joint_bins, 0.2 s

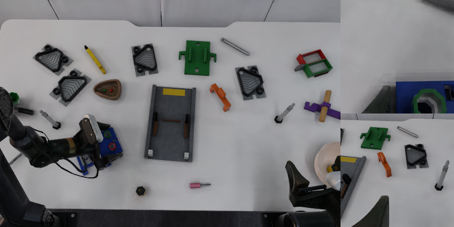R joints 2 1 -30 2 61 -2, 114 -297 299, 86 9 -50, 9 -100 -4, 99. L joints 9 126 -24 68 -53 9, 255 183 16, 33 -70 -64, -90 -44 1, 99. Camera -1 1 858, 38 0 -92, -1 -100 0

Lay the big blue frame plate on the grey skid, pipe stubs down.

128 128 128 128 128 128 255 128 127 128 128 129 128 151
